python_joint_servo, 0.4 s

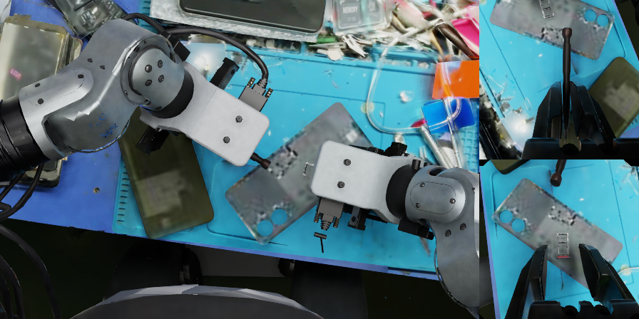R joints -2 -45 20 -42 -9 46 58, 152 -104 31, 13 53 -84, 96 -27 -1, 33. L joints -60 44 -61 -15 -4 33 -72, 191 12 48, -29 -41 -86, -85 52 4, 9. Camera 153 5 697, 2 -2 -100, 2 -100 2
right.servo_j([-0.037, -0.789, 0.356, -0.733, -0.157, 0.802, 1.008])
right.gripper.move(0.033)
left.servo_j([-1.043, 0.769, -1.061, -0.255, -0.071, 0.571, -1.257])
left.gripper.move(0.009)

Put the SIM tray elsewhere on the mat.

right.servo_j([-0.023, -0.756, 0.395, -0.621, -0.177, 0.698, 0.955])
right.gripper.move(0.034)
left.gripper.move(0.002)
